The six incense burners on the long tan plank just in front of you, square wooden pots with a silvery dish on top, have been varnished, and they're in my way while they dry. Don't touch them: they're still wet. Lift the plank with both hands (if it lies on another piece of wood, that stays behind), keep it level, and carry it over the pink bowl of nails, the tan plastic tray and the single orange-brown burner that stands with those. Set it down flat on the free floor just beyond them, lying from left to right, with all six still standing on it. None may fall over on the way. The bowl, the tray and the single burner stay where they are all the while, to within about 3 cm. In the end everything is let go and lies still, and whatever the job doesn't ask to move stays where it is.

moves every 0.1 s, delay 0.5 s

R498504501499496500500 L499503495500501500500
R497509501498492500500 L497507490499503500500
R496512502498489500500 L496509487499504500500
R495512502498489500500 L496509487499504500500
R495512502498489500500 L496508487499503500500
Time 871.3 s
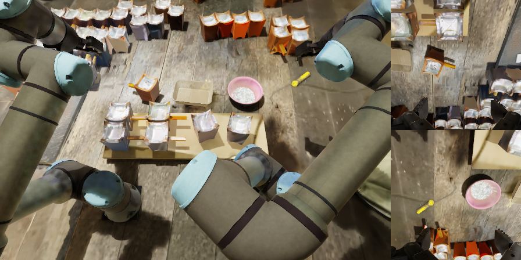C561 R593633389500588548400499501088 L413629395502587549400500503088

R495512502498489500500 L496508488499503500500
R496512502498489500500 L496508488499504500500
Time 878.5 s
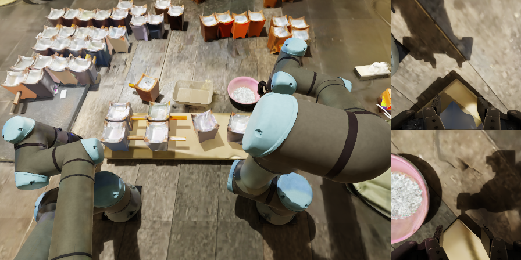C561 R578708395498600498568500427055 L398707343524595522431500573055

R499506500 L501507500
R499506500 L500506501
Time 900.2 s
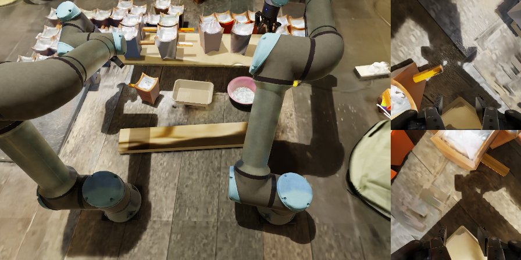C561 R585693491498600497566500425047 L411693450523595521433500574051

R495507515 L506504518
R495510512 L506507516
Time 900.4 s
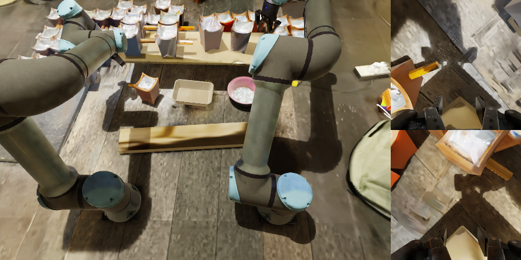C561 R585693494498600497566500425046 L411693453523595521433500574051

R494513510 L505510514
R494516509 L505512513
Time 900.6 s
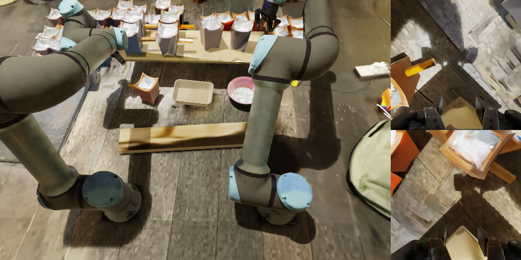C561 R586693497498600498566499425046 L411693456523595521433500574050

R494515510 L505512513
R494515508 L505513511
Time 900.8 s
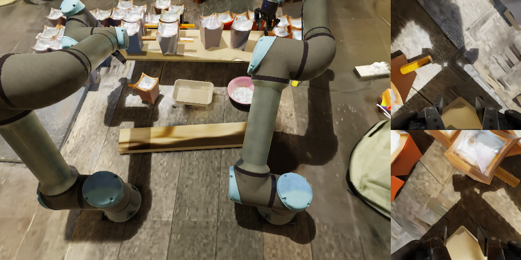C561 R586694500498600498566499425046 L411694459523595521433500574050

R494516507 L505514510
R494518506 L505515509
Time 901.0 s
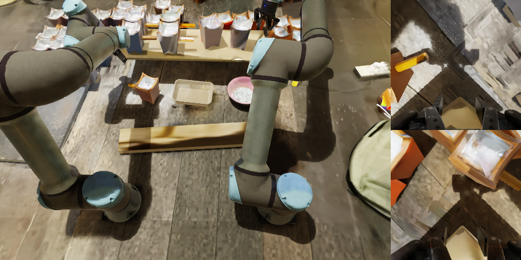C561 R586696502498600498566499425046 L412696461523595521433500574050

R494519506 L505515509
R494518505 L505515509
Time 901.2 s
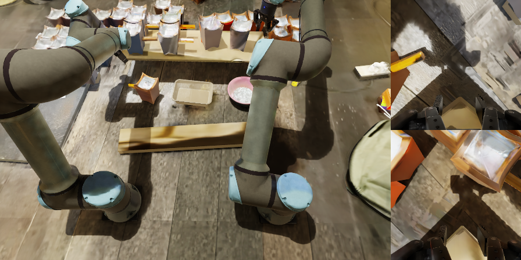C561 R586699504498600498566499425046 L412699463523595521433500574050

R494518505 L505516508
R494518505 L506516508501502499490
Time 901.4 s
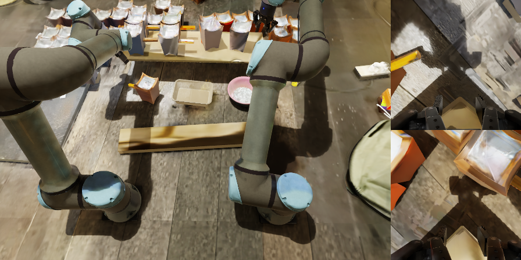C561 R587702505498600498566499425046 L412702465523595521433500574050

R494518505 L506514508
R494517504 L506515507
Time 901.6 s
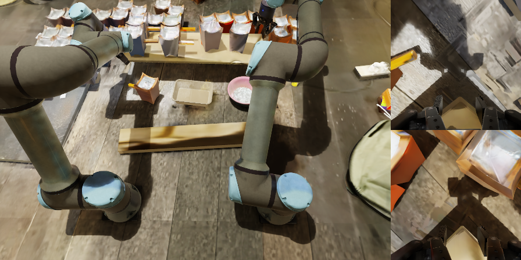C561 R587705506498600498566499425046 L412705466523595521433500574050

R494518504 L506515506
R494518503 L506516506
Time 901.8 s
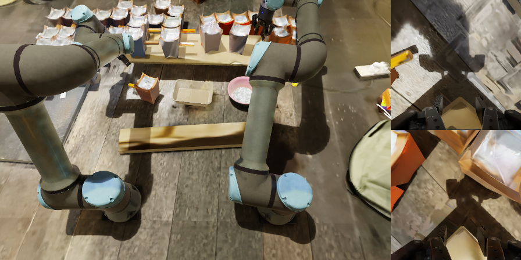C561 R587708507498600498566499425046 L412708467523595521433500574050

R494519502 L506516504
R494517501 L506515504
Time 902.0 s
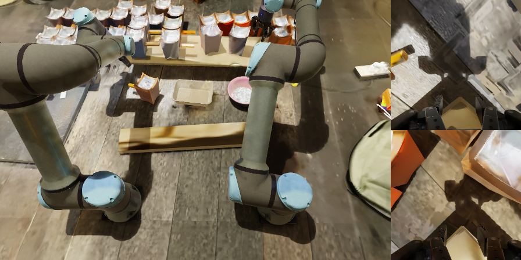C561 R587711508498600497566499425046 L412711468523595521433500574050

R494516501500500501490 L506513504
R494515501 L506511504
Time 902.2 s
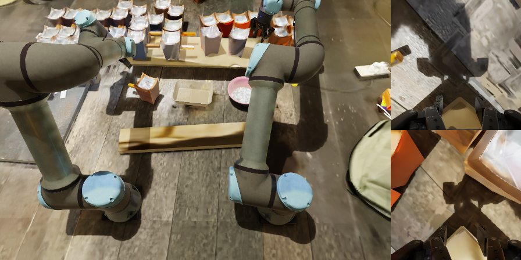C561 R587714509498600498566499425046 L412714469523595521434500575050

R493514501 L506510504
R493513501 L506510504
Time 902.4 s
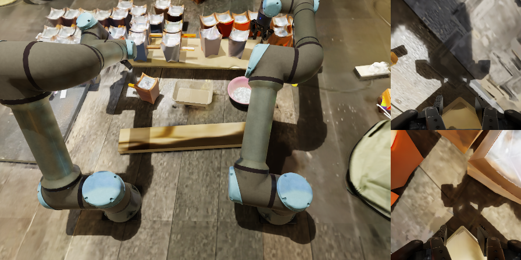C561 R587717510498600498566499425046 L412717470524595521434500575049

R493512501 L506509504
R493511501 L506508503
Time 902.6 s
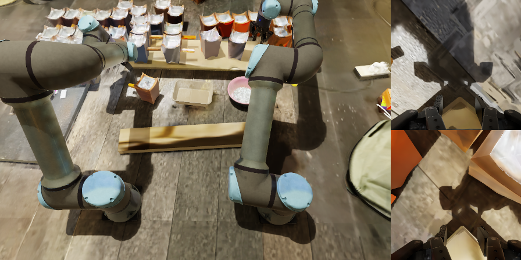C561 R587720510499600498566499425046 L412720470524595521434500575049

R493510500 L506507503
R493509500 L506507502
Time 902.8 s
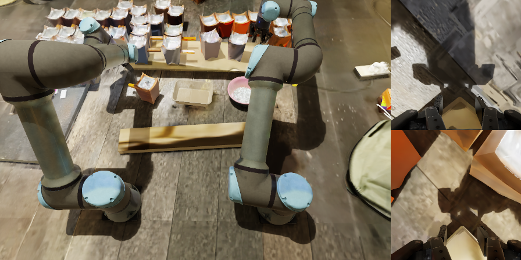C561 R587722510499600498566499424046 L412722470524595521434500575049

R493509500 L506506502
R493509500 L506505502
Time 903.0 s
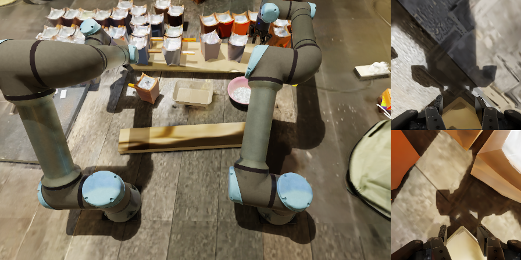C561 R587724511499600498565499424045 L412724471524595521434500575049

R493508500 L506505503
R493507499 L506504503
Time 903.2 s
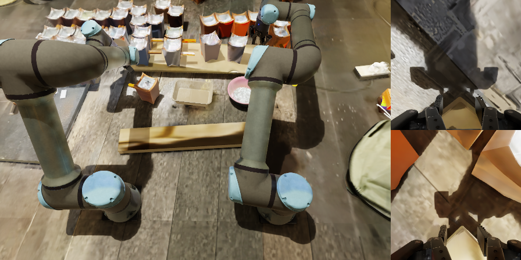C561 R587726511499600498565499424045 L412726471524595521434500575049

R493507499 L506504502
R493507499 L506503502
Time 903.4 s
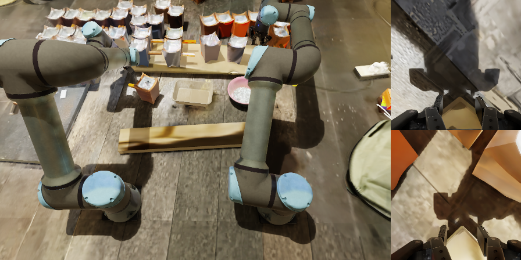C561 R587727511499600498565499424045 L412727471524595521434500575049

R493506500 L506502502
R493506500 L505502502
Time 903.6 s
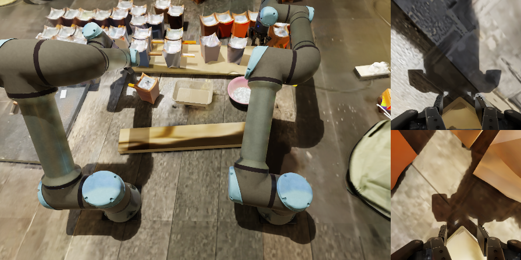C561 R587728511499600498565499424045 L413728471524595521434500575049

R494505500 L505501502
R494503500 L504501502
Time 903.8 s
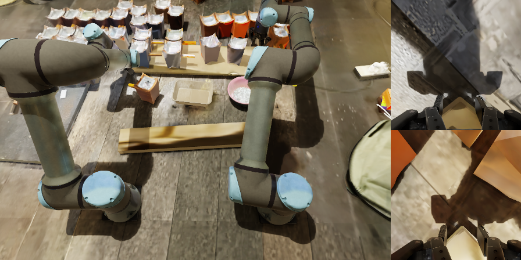C561 R587729511499600498565500424045 L412729471524595521434500575049

R494503500 L504501501
R494503500 L504501501
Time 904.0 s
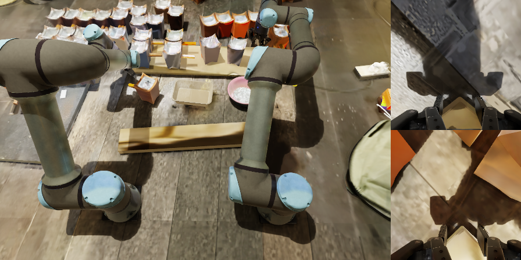C561 R587730511499600498565500424045 L412730471524595521434500575049

R494504500 L504501501
R495504499 L504501502
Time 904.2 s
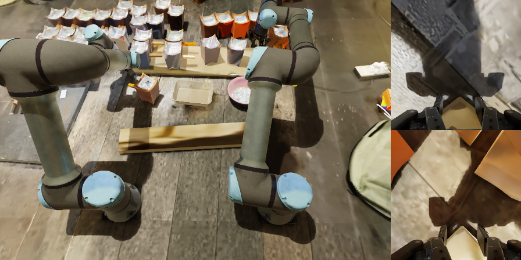C561 R587731511499600498565499424045 L412731471524595521434500575049

R495504499 L503502502
R495504499 L503502502
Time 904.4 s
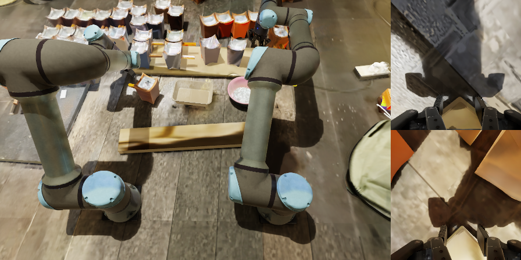C561 R587732511499600498565499424045 L412731471524595521434500575049

R495502500 L504501501
R495501500499500501518 L504500501500500499514
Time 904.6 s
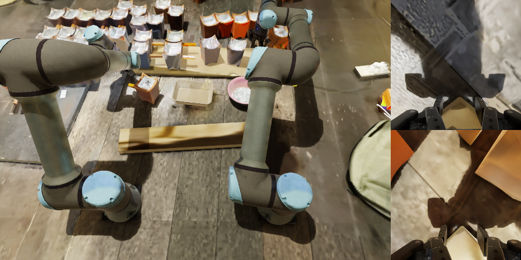C561 R587732511498600498565499424045 L413731471524595521434500575049

R495501500499500501518 L504499501500500499513
R495501500499500501518 L504499502500500499513
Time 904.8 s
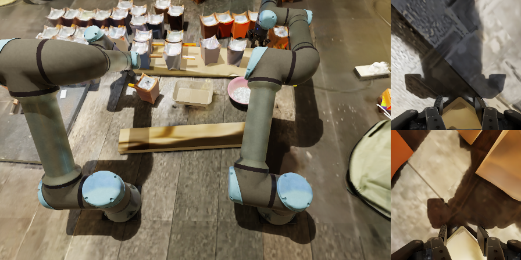C561 R587733511498600498565499424045 L412732471524595521434500575049

R497502500500500501513 L503499502500501500510
R501502499
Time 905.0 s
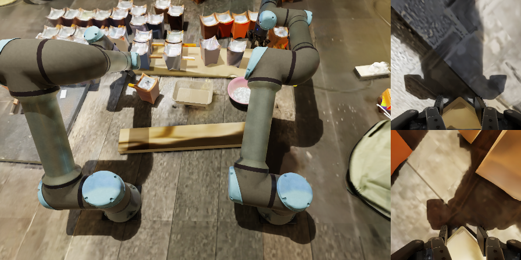C561 R587733511498600498566499424044 L412732471524595521434500575048

R501502499
hold
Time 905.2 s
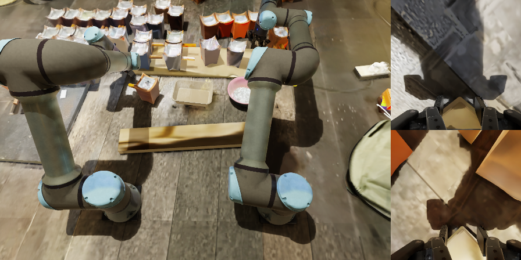C561 R587733511498600498565499424046 L412733471524595521434500575050

R501497501
hold
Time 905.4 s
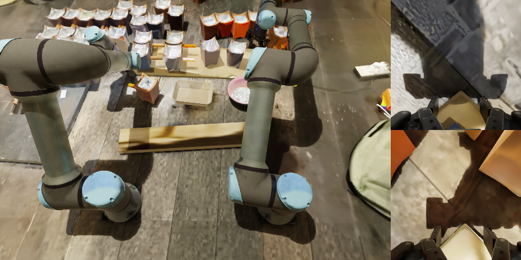C561 R586733511498600497566500425062 L413732471524595521434500575062

hold
hold
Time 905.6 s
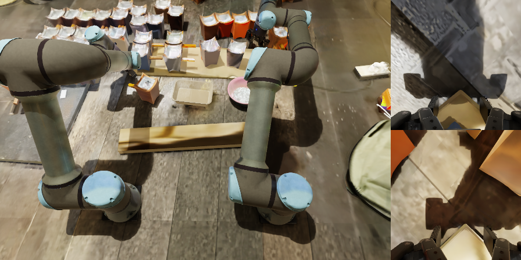C561 R586734511497600497566500424062 L413732472524595521434500575061

hold
hold
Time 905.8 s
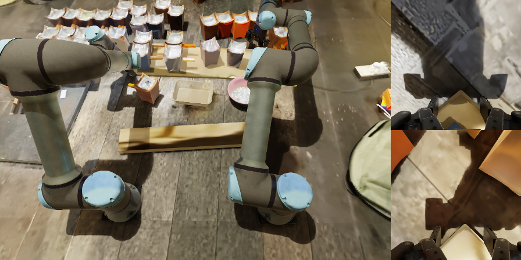C561 R586734511497600497565500424062 L413732472524595521434500575062

hold
hold
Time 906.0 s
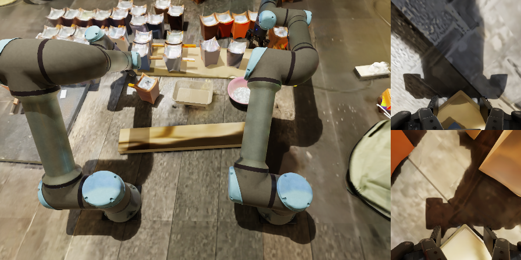C561 R586733511497600497565500424062 L413732472524595521434500575062

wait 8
R500497500 L499497499
R501493500 L499493499
R501485501 L498484498
R501479502 L497477498
R500469501500500500505 L496467498501500500505
R500463499500500500505 L495461497501500500505
R500453497500500500509 L494451497501500500508
R501450494 L493447496
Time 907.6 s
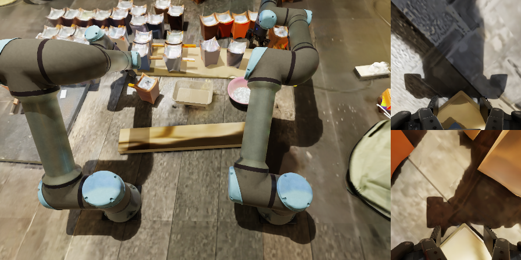C561 R586732511497600497565500424062 L413731471524595520434501575062

R504446486500500500514 L492444495500500500514
R507447480501500500511 L492444492500500500511
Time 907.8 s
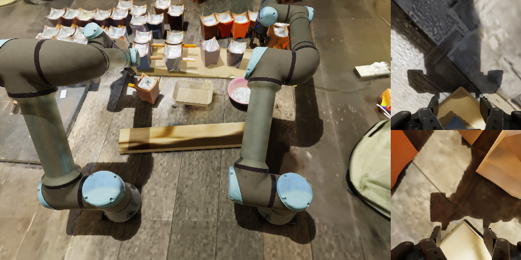C561 R586729511497600497565500424062 L413729471524595520434501575062

R512448471500500500517 L490446490500499500518
R515451467500500500508 L489448489501499500508
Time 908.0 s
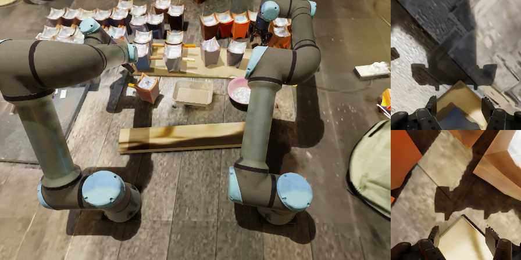C561 R586721511497600497565500424066 L412721470524595521434500576067

R516458466500500500507 L489456489501500500507
R515464468 L490461489
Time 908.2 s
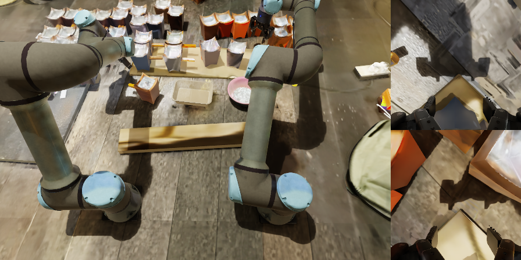C561 R586712510497600497565500424071 L411711469524595521435500576070

R512474475 L492472491
R509480480 L494478493
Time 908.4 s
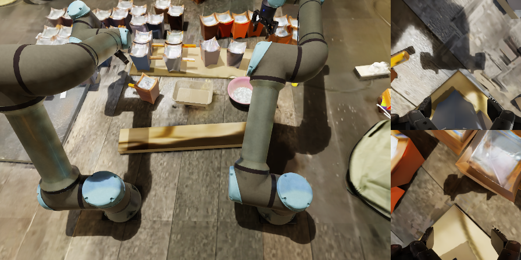C561 R588702505497600497565500424080 L410702468524595520435500576080

R504491490 L497489496
R502496496 L498493498
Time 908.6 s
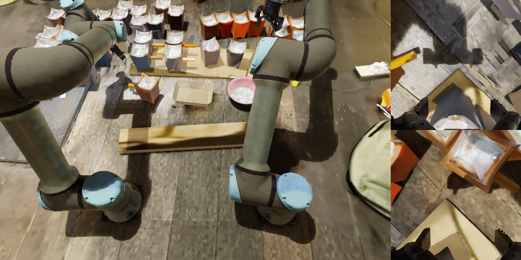C561 R590694499497600497565500424088 L408693466524595520434500575087

L499497500
L499498500
